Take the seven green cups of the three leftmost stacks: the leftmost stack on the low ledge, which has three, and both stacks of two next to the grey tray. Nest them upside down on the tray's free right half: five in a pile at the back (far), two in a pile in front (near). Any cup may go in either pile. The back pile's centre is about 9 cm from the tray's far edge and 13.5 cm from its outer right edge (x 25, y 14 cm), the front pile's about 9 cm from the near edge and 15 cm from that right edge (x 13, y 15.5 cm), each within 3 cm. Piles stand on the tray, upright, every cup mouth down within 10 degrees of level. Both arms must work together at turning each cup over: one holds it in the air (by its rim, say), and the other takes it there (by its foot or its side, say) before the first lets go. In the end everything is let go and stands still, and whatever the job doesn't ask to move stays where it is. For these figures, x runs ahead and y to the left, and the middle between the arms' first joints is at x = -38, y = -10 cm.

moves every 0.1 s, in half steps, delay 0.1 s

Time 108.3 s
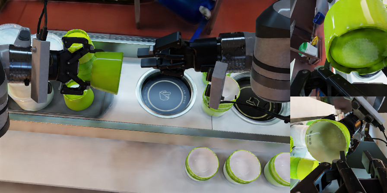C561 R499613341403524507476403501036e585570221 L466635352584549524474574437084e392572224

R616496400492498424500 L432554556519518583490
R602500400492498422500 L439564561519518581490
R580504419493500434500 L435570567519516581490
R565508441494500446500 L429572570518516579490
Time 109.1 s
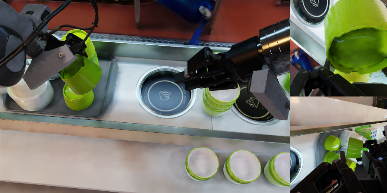C561 R517613325424565507435424502036e587575202 L443653368523592531412533465084e404570233

R518508495491498491500 L431564560520514573490
R518506495493498491500 L434566555519514567490
R514504497493498493500 L451588540514508547490
R508500501496500494500 L468610525508504527490
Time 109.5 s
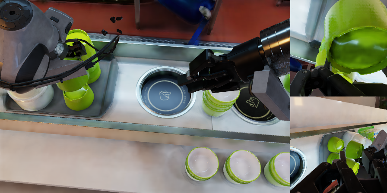C561 R519614324426567505433426503036e586575202 L433661376491591541403501475084e409569240

R504500502 L487610507501500508490
R500500502 L498598496498496494490
L500564494497494492490
L498536494500494494490
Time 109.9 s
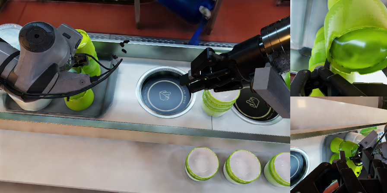C561 R520614324427569504431427504036e585574203 L433675377489591541403499476084e410569247

L496516494
L496508494
L496508494
L493508493
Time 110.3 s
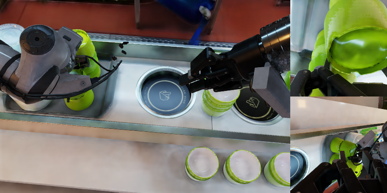C561 R520614324427569504431427504036e585574203 L433676377490591541403500476084e410569249

L493508493
L494506494
L496504496
hold
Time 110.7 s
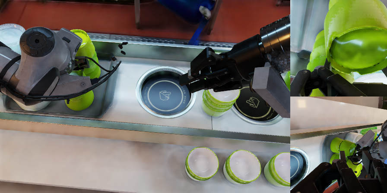C561 R520614324427569504431427504036e585574203 L432677377490591540403500474084e410569249

hold
hold
L500496498
hold
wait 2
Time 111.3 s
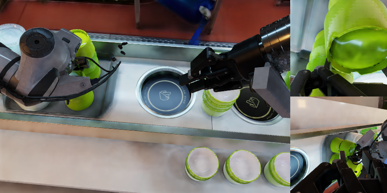C561 R520614324427569504431427504036e585574203 L432677377490591541403501474084e411569248

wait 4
L500514500
L500526500
L502540502
L502550504
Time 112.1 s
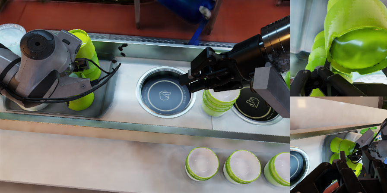C561 R520613324427569504432427504036e585574203 L432678376489591541403500474084e411569249

L503552508
L505552510
L505542512
L505532512
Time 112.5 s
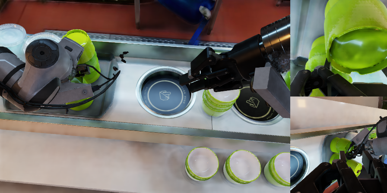C561 R520613324427569504431427504036e585574203 L431685375488590541403499474084e411569252

L505522510
L505514510
L505508510500502498514
L505506510500502498505
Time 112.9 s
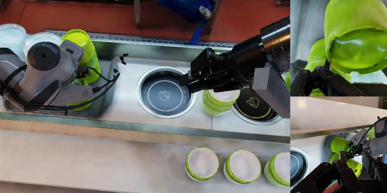C561 R520614324427569504431427504036e585574203 L432687375488591541403499474084e410569254

L505506510500502498505
L505506510
L505508508
L502508506
